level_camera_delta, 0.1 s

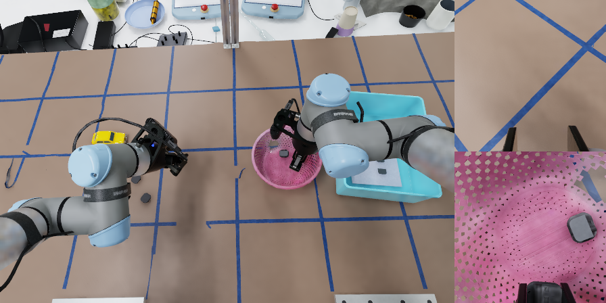R 169 737 303, -3 100 -6, 48 7 88, 29. L -172 695 323, 35 81 47, 72 8 -68, 42. Camera 806, -4 91 42, 100 5 0

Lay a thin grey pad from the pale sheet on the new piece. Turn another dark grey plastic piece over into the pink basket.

R505513499506500497471 L489504505493502506500
